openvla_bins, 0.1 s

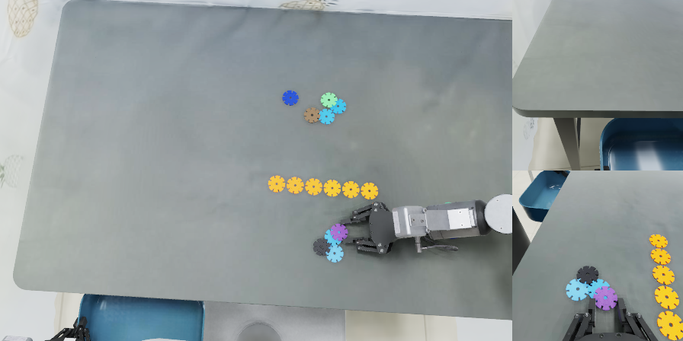R 171 110 840, -83 17 53, -6 -97 22, 26. L -332 288 872, 9 -55 83, 100 3 -9, 3. Camera 854, -1 -25 -97

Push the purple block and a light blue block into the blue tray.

121 125 129 128 129 133 95 128 128 128 128 128 128 0
